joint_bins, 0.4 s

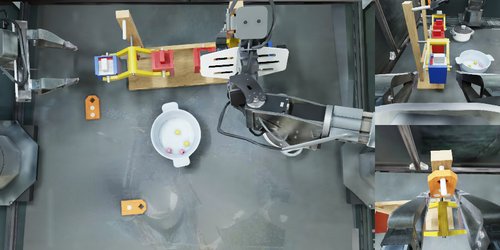R joints -13 5 14 -59 65 99, 254 -92 216, 81 6 -58, 7 -100 0, 34. L joints 78 -22 57 103 -62 -62, 200 236 184, 9 -90 -43, -99 -10 -1, 58. Camera -2 -9 857, 12 1 -99, 1 -100 -1

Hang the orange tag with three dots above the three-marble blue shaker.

129 128 127 129 130 127 0 128 123 131 125 132 130 253
